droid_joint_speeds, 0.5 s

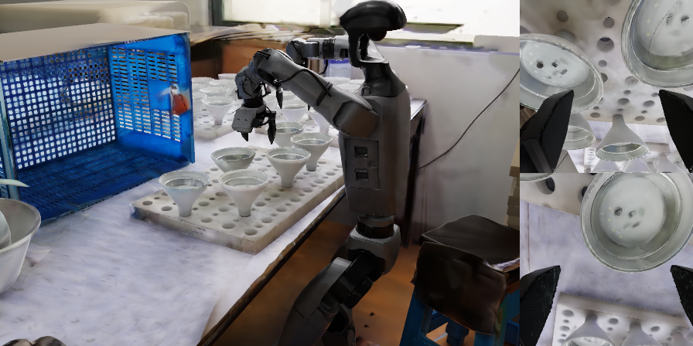R joints -107 -76 105 25 24 -4 86, 304 -271 193, -1 -1 -100, 99 17 -1, 81. L joints -124 33 -112 15 102 -42 53, 293 -2 167, 0 -27 -96, 100 4 -1, 66. Camera -302 1205 590, 41 -84 -36, -90 -44 0

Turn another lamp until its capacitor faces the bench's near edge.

[0.00, 0.00, 0.00, 0.00, 0.00, 0.00, 0.00, 0.00, 0.19, -0.33, -0.40, 0.84, -0.12, 0.20, 0.26, 0.20]
